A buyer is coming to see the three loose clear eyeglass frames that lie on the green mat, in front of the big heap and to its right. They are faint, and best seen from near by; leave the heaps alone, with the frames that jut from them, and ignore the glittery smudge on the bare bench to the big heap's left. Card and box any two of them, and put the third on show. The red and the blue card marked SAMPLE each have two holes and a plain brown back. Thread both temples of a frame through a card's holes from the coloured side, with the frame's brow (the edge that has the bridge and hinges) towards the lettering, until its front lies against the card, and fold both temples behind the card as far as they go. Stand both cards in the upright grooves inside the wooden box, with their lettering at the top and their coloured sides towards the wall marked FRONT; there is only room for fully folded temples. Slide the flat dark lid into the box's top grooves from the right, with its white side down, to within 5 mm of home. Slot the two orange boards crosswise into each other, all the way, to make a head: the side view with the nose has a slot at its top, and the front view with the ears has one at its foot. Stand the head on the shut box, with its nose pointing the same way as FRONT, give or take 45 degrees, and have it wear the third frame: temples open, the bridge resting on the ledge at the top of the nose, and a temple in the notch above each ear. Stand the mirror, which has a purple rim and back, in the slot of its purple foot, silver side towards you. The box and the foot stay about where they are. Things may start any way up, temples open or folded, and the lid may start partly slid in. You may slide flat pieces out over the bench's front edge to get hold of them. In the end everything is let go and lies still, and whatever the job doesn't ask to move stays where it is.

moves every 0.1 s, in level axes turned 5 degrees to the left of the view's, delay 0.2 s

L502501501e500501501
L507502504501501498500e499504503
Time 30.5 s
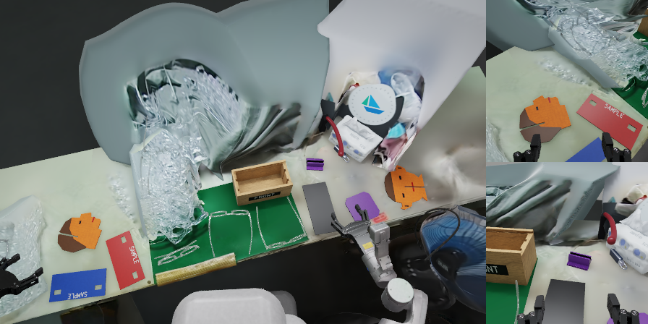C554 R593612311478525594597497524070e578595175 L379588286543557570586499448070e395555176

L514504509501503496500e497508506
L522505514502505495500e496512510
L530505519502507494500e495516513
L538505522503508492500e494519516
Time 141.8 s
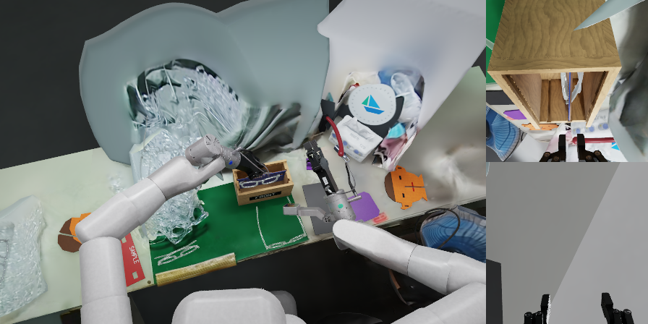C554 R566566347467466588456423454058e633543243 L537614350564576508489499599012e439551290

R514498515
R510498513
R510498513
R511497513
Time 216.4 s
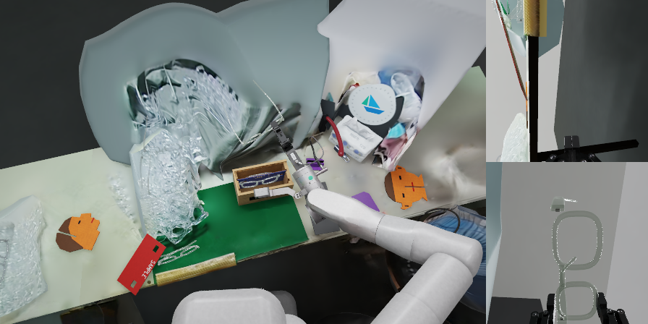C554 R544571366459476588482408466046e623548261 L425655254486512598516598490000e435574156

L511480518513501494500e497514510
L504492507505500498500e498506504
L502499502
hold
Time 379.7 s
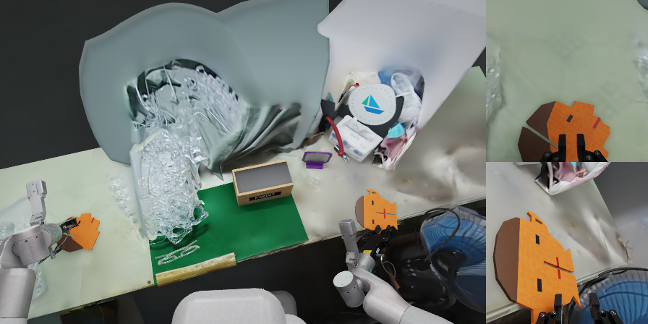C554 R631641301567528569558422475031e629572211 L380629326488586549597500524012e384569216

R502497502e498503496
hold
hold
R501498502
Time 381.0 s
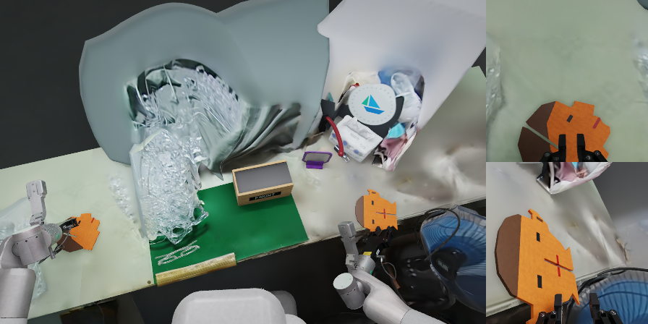C554 R630639301566522572552418477031e628574208 L380629326488586549597500524012e384569216

R490509480494493486500
R492509484495493486500
R495511488495493486500e490509486
R497512491496493486500e490510488
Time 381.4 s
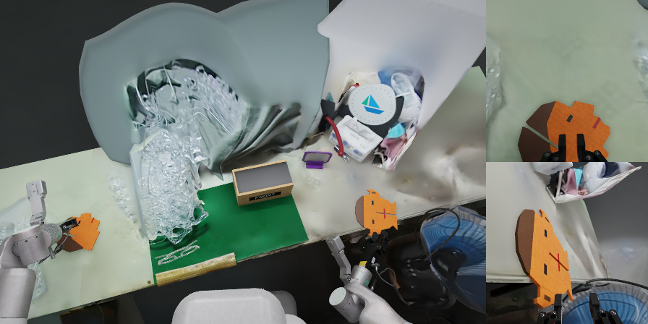C554 R626640296562514578538408486031e625577204 L380629326488586549597500524012e384569216

R500514492496494486500
R501514495495494487500
R500511499496494488500
R501507501498495490500e491508490
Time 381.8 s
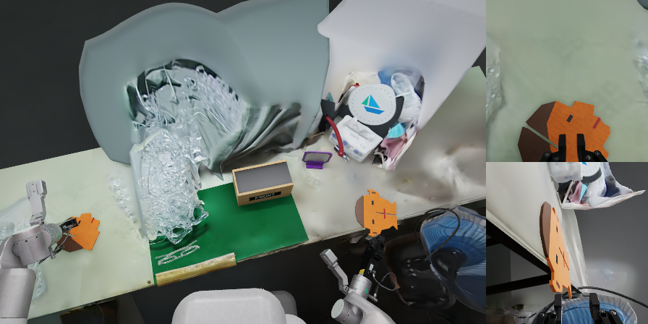C554 R625645294554505584517402495031e622580200 L380629326488586549597500524012e384569216

R501508500498495491500e489509487
R503511495497497491500
R502511496496496490500
R500506499498497494500
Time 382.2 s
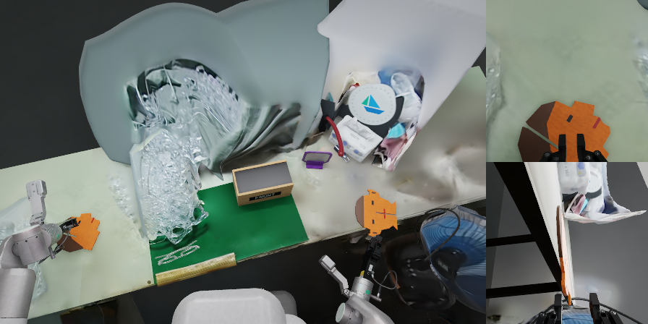C554 R626647294549501587505400498031e620582199 L380629326488586549597500524012e384569216

R500502500e496502494
Re496502493
R501502497
R500502498
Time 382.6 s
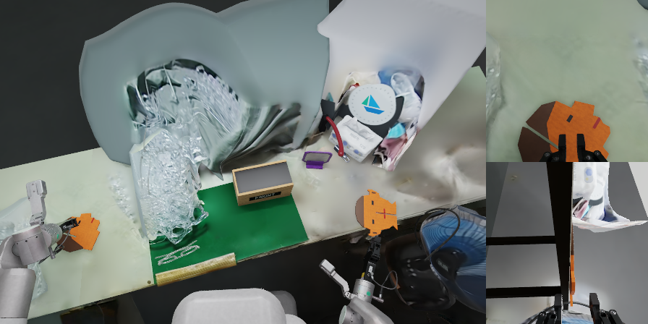C554 R626648295547499588499400499031e619583198 L380629326488586549597500524012e384569216

hold
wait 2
R503501506500500500494
R506501511500500500494
R507499513
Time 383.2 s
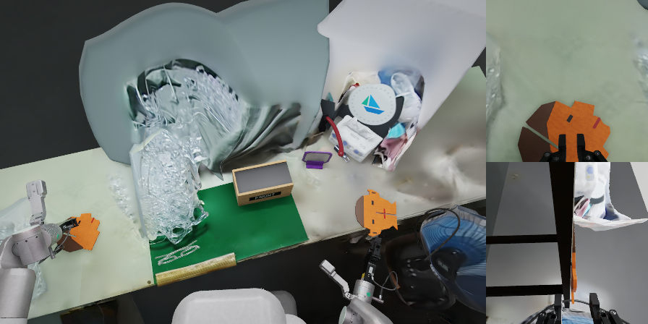C554 R626649295547500588500400500029e618584198 L380629326488586549597500524012e384569216

R504498509e494504495
R504498508e493504492
R506501504
R505501505
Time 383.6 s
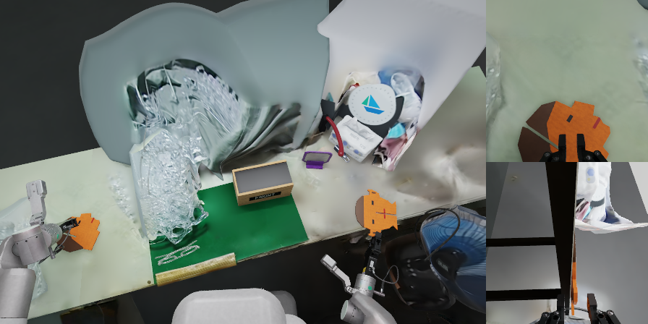C554 R628649299546500589500400500025e617585198 L380629326488586549597500524012e384569216

R504500507
R504499508
R504499508e495504497
R502499505500500500475e495503496
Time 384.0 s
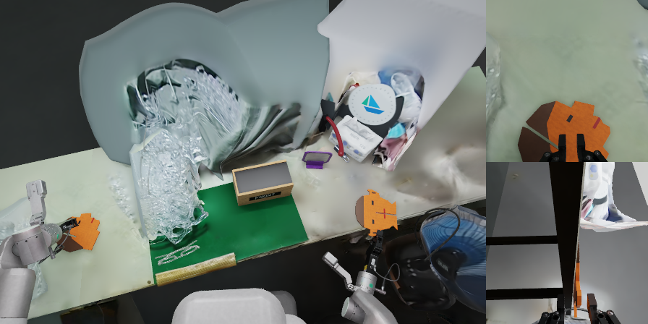C554 R630649301547500588500400500025e617586198 L380629326488586549597500524012e384569216

R502501499500501501475
R500501499499500501486
hold
hold
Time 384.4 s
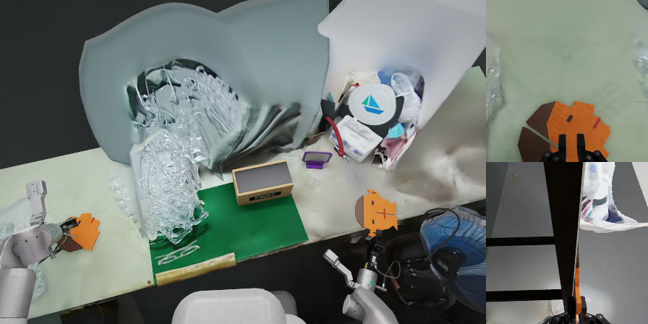C554 R630649302546500589501400500003e616586198 L380629326488586549597500524012e384569216

hold
hold
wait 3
L499504504500500500540
L497508508499500500540
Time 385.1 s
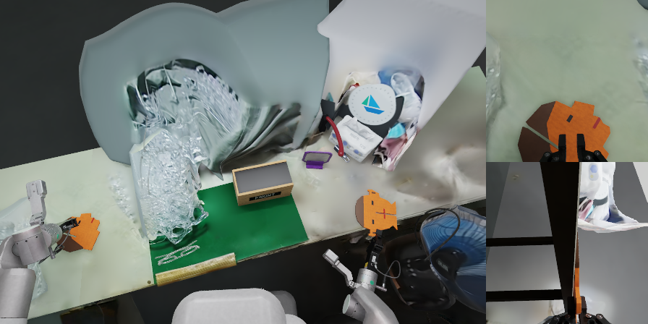C554 R630649302546501589501400500003e616586197 L380629326488587549597500524018e384568217

L496509511499501501540e493482513
L495508512500501501525e494482513
L494509510500501501513
L496506507
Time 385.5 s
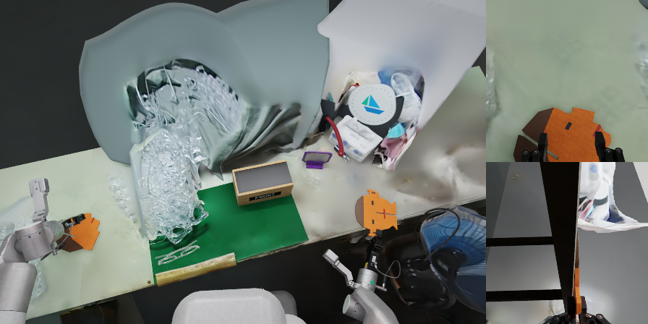C554 R630649302546501589501400500003e616586197 L379633329489587548597500523064e383566220

L498506508
L497508510
L498510510e502503511
L498508511e501501511
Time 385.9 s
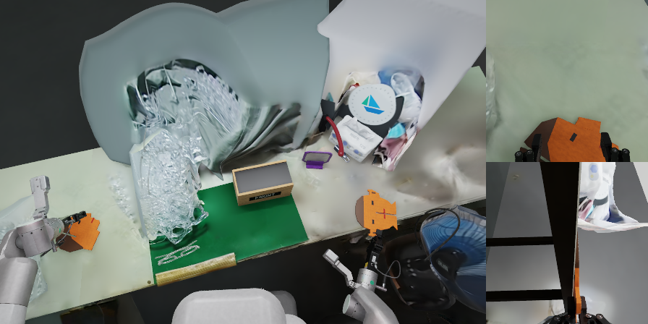C554 R630649302546501589501400500003e616586197 L377637333489587548597500523067e383566224

L496507510
L498506509500501500500
L500507507
L499506506
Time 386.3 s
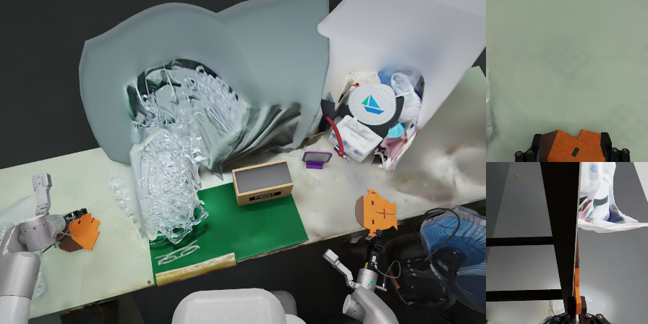C554 R630649302546501589501400501003e616586197 L376640336489587548598501522067e384569227

L499506505
L499506505
L500506504e500498506
L500505504e499496505
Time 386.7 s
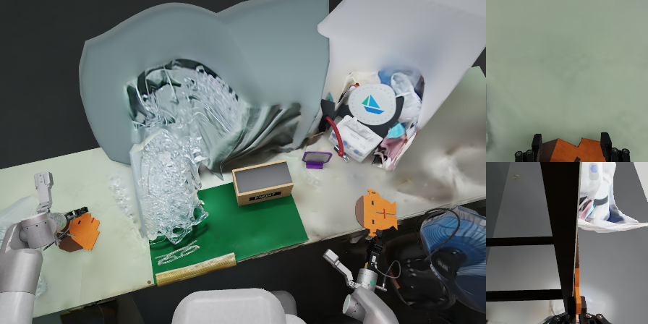C554 R630649302546501589501400501003e616586197 L376642338489587548598501522067e385570229

L497503503
L498502504
L499502503
L501504502
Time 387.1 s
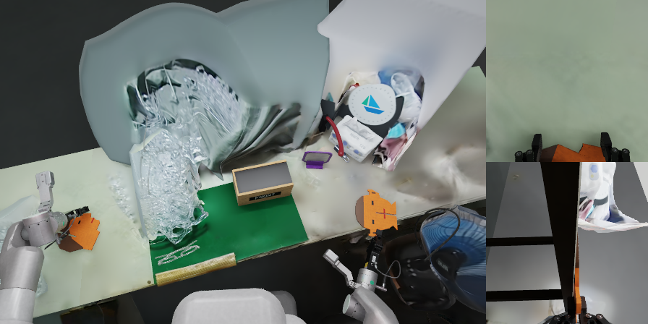C554 R630649302546501589501400501003e616586197 L375644339489587548598501522067e385570231

L500504501
L501505501
L500504501
L501505501
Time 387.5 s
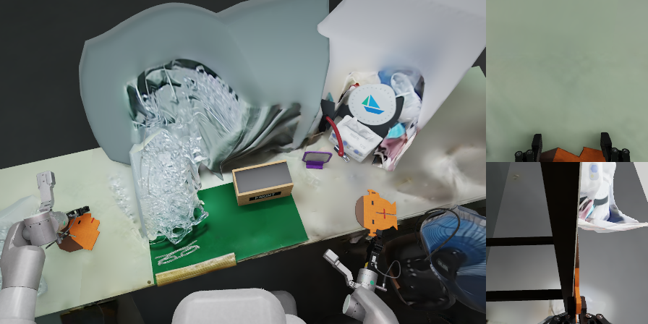C554 R630649302546501589501400501003e616586197 L375645340489587548598500522067e386571231

L500504501
L501504500e499496502
L500504500e499496502
L498503500
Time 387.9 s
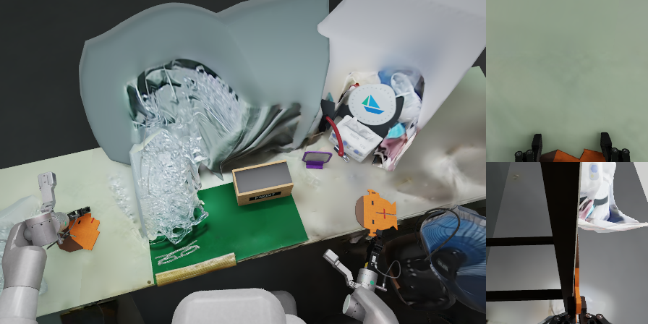C554 R630649302546501589501400501003e616586197 L376647340489587548598500522068e386571232

L499503500
L500503499
L501503499
L501503499
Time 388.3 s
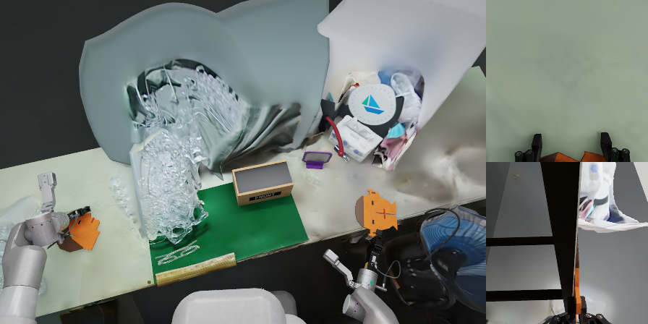C554 R630649302546501589501400501003e616586197 L375647340489587549598500522068e386570232

L501503499
L501503498
L501502498
L501503498
L501503498
L501502498
L501502498
L501502498
L501502498
L502502494
L503501490
L503501486
L503501484
L503501483
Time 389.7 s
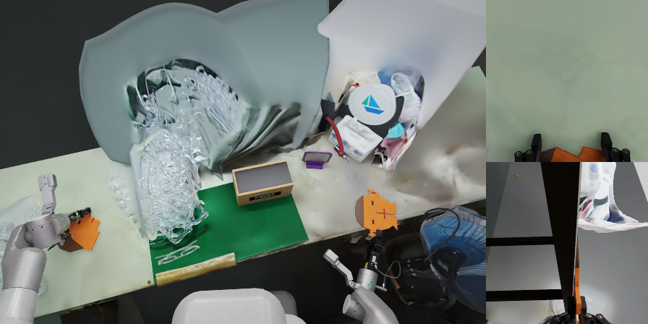C554 R630649302546501589501400501003e616586197 L376647337489586549598500522068e384568229

L503501484
L503501484
L503501484
L503501484
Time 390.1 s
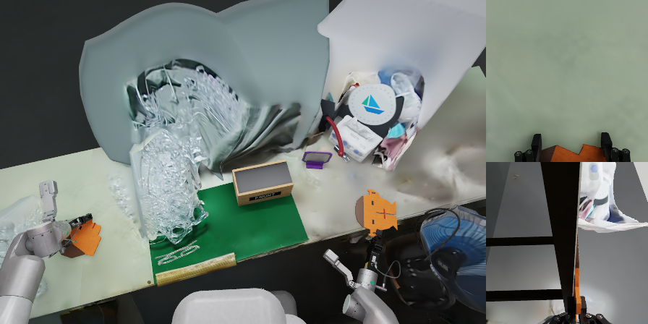C554 R630649302546501589501400501003e616586197 L378647331489586549598500522068e382562225

L503501484
L502501488
L503501487
L504501485
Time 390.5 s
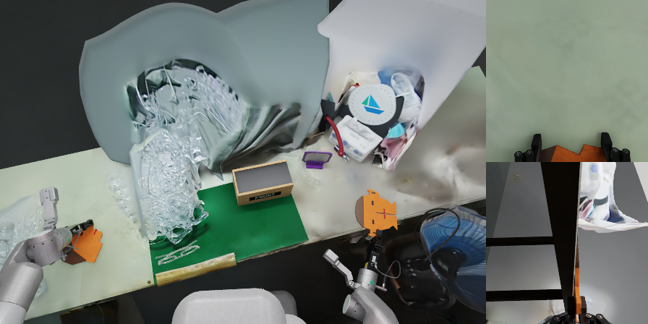C554 R630649302546501589501400501003e616586197 L379647327489587549598500522068e381556223

L504501484
L504501483
L503501488
L503502487
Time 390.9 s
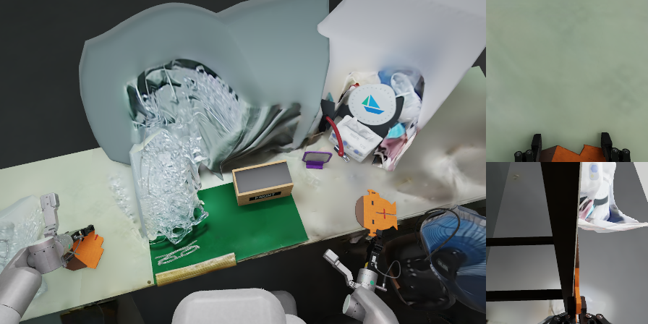C554 R630649302546501589501400501003e616586197 L381647322489586549597499523068e380548223

L504501486
L505501483
L505501483
L504501487
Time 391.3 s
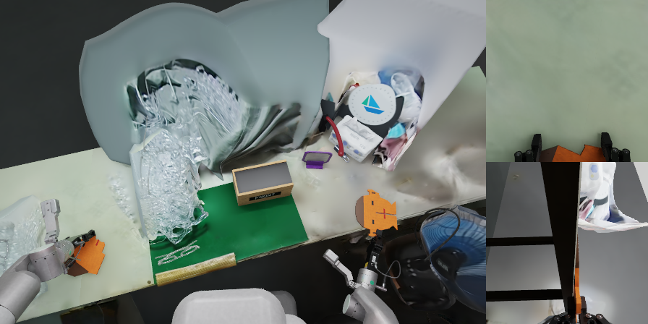C554 R630649302546501589501400501003e616586197 L382647317489586549597500522068e380539225

L504501488
L505501486
L505501484
L506501483
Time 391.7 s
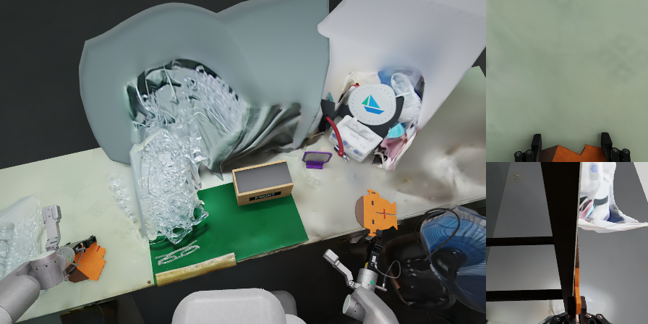C554 R630649302546501589501400501003e616586197 L383647312489586549598500522068e381531227

L505501487
L505501488
L506501486
L507501483
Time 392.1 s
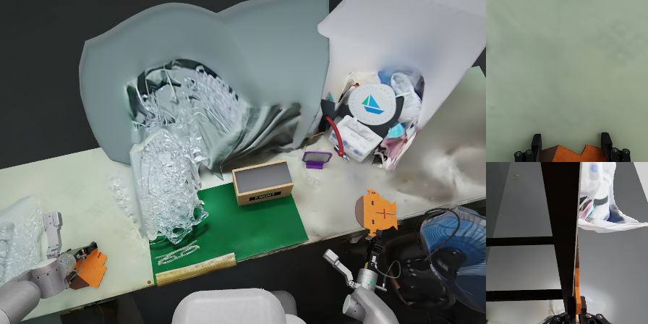C554 R630649302546501589501400501003e616586197 L384647307489586549598500522068e382526228

L507501483
L505501488
L505501488
L506501485
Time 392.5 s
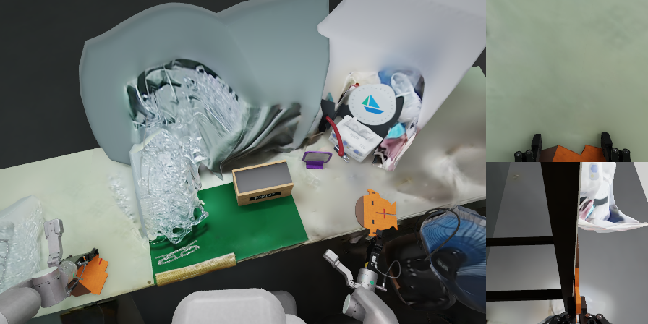C554 R630649302546501589501400501003e616586197 L385647302489586549598501522068e383523228

L507501483
L507501483
L506501488
L505501488e500498493
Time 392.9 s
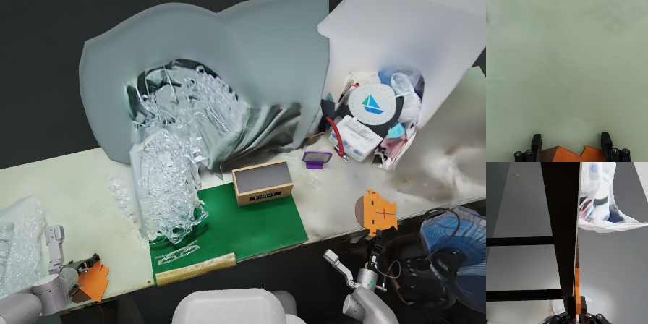C554 R630649302546501589501400501003e616586197 L387647297488586549598501522068e383521228

L506501485e500498492
L507501484
L507501483
L505501487
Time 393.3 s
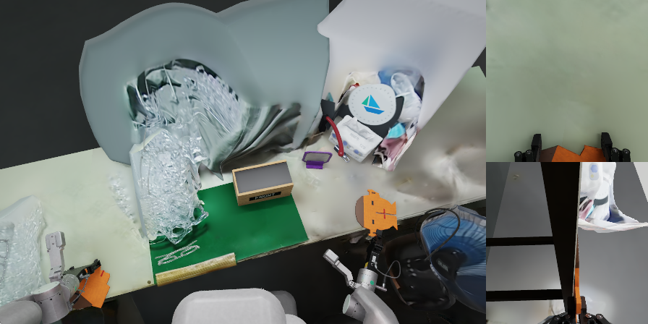C554 R630649302546501589501400501003e616586197 L388647293489586549598500522068e384519227

L504495494
L503489498
L501484503e504489491
L499484505e503491489
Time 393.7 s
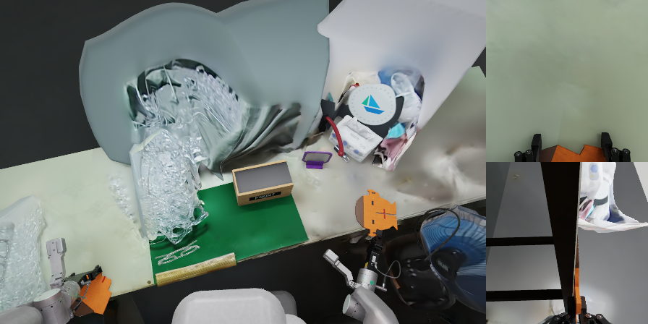C554 R630649302546501589501400501003e616586197 L389645289489587547598500522068e385516226

L500483505502501500495
L501482502502501500495
L501482500501500501490
L501482500501500501490e505489486
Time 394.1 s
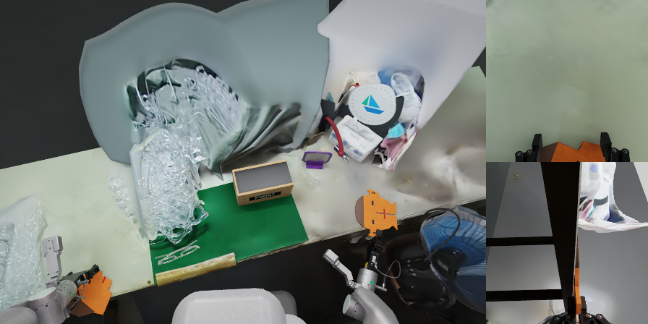C554 R630649302546501589501400501003e616586197 L389640289490587548598500521064e387512223

L502483500501501500490e504491483
L501482501501500500490
L501486502501500500490
L501493503501501500490
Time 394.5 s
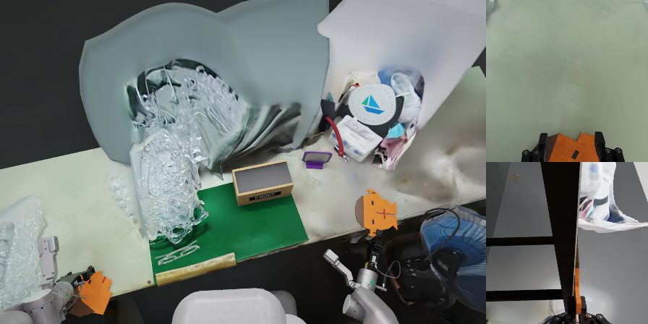C554 R630649302546501589501400501003e616586197 L390635287489587548598500522051e389508220

L501497502501501500490e499502493
L500498502501500501490e498503493
L500497504501500500490
L502497503501501500490
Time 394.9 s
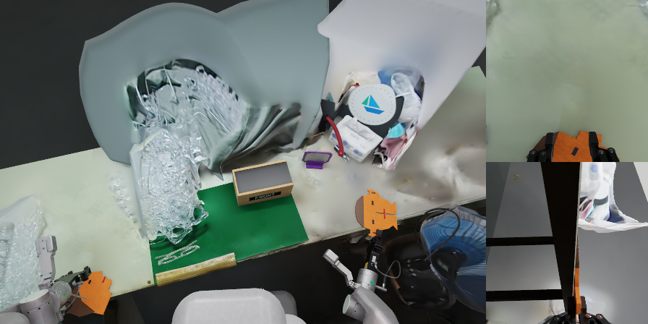C554 R630649302546501589501400501003e616586197 L389634287489587548598500522037e389506218

L499498502501500501493
hold
hold
hold
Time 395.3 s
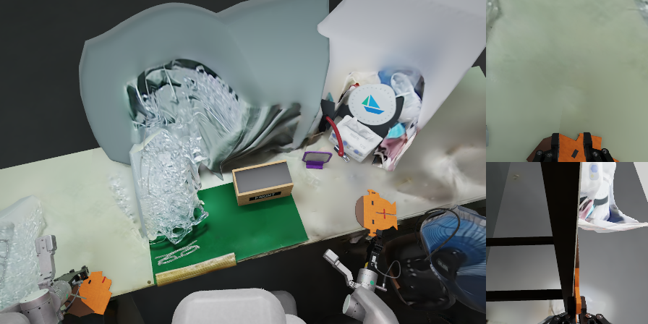C554 R630649302546501589501400501003e616586197 L390633288489587549598500521027e389506217

hold
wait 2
L502501502500501499500e499501501
L508503509502502497500e497504505
L517506519505505494500e495509511
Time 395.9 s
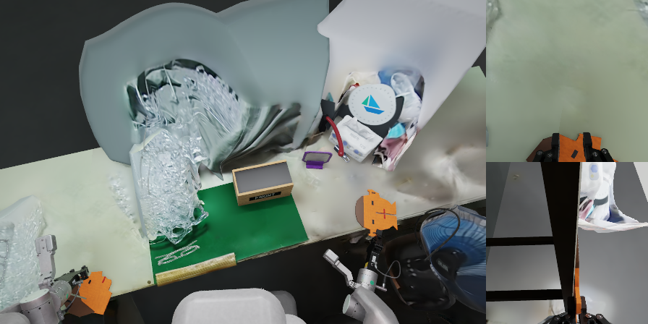C554 R630649302546501589501400501003e616586197 L390633288490587549598500521027e389507218

L526508526507507491500e492515516
L532510531509508488500e490521518
L538510534511509485500e489527519
L542509534512509483500e489532518
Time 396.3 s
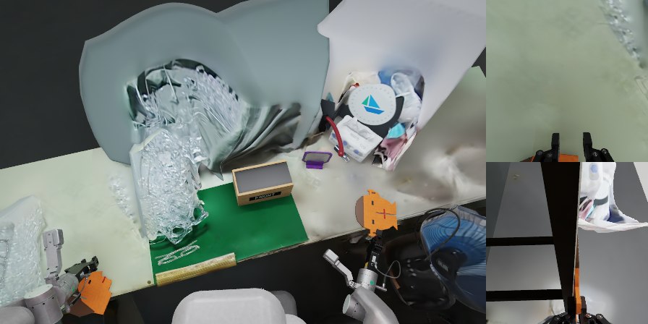C554 R630649302546501589501400501003e616586197 L401635299506581558598485511027e386513223

L542506532514508481500e489537515
L537502528517506481500e489542509
L528499522518505481500e491545502
L517496514519503482500e493545494
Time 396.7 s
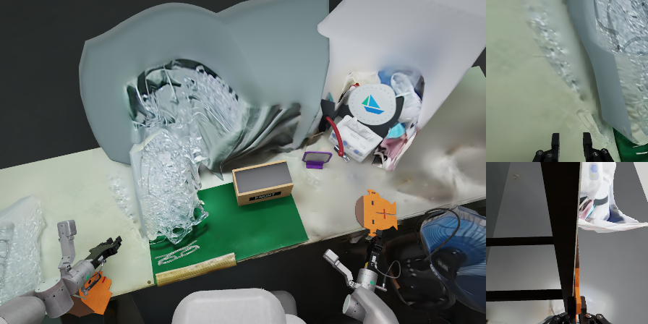C554 R630649302546501589501400501003e616586197 L418636313533561572591459492027e382527227

L501493506520500485500e495543486
L486493494520498489500e497540478
L472493484520496494500e500534472
L463493475519496499500e502529466
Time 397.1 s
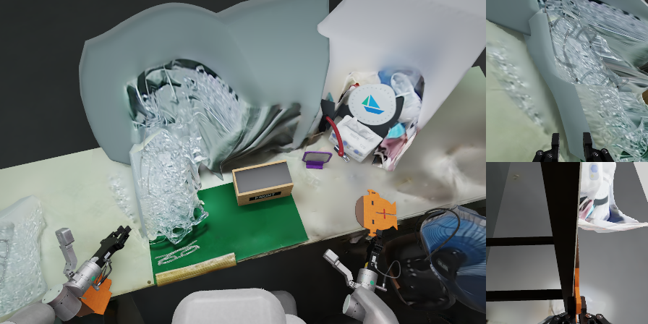C554 R630649302546501589501400501003e616586197 L421630316546524585579445473027e380545221

L451494460519495503500e504523458
L444502447514493508500e506514456
L450499445511495511500e507506459
L454497443508496513500e508499462
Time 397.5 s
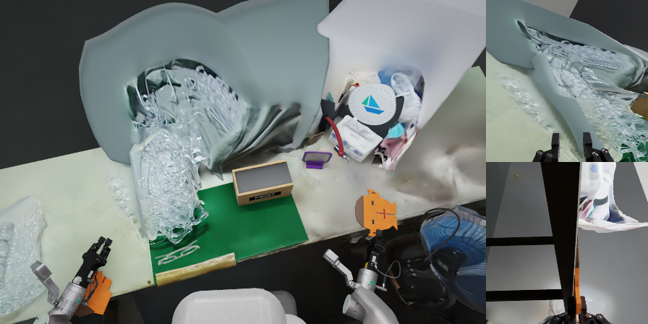C554 R630649302546501589501400501003e616586197 L404626300541503591583458464027e381553207

L458498443506497515500e509495466
L465498448504498515500e508493471
L472498455502499513500e507492477
L480498466500499510500e506492483
